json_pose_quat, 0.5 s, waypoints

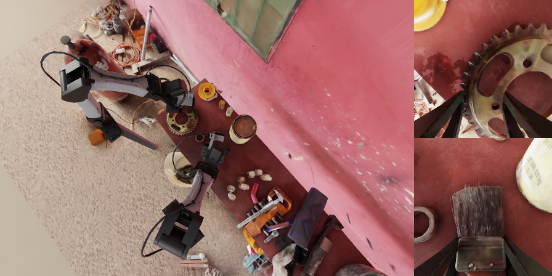R 338 -134 20, 47 35 -81, 61 -79 1, 47. L 335 119 27, 24 -19 -95, -63 -77 0, 50. Camera 225 -215 946, 12 14 -98, 77 -64 0
{"right": {"position": [0.338, -0.134, 0.020], "rotation": [0.095, -0.902, -0.306, -0.290], "gripper": 0.047}, "left": {"position": [0.335, 0.119, 0.027], "rotation": [0.052, 0.930, -0.332, 0.148], "gripper": 0.050}}

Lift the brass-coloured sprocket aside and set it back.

{"right": {"position": [0.337, -0.135, 0.017], "rotation": [0.096, -0.902, -0.307, -0.288], "gripper": 0.004}, "left": {"position": [0.328, 0.122, 0.018], "rotation": [0.046, 0.934, -0.329, 0.135], "gripper": 0.008}}
